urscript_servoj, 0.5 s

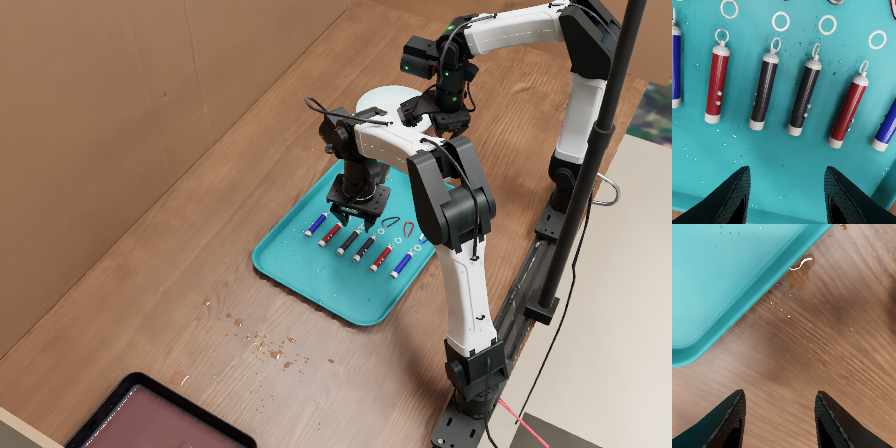R joints 1 93 65 -63 0 -40, 279 -245 98, -1 -1 -100, 66 -76 0, 39. L joints -31 112 89 -65 -1 50, 324 54 97, 3 -2 -100, -99 -15 -3, 40. Camera -74 849 1120, 32 -57 -76, -87 -49 0
servoj([0.0162, 1.6292, 1.1391, -1.0928, -0.0042, -0.7000]) # right
rq_move(150) # right
servoj([-0.5413, 1.9629, 1.5595, -1.1315, -0.0128, 0.8692]) # left
rq_move(146) # left

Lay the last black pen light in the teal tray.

rq_move(147) # right
servoj([-0.3349, 1.7746, 1.3801, -1.1263, -0.0099, 0.8462]) # left
rq_move(148) # left
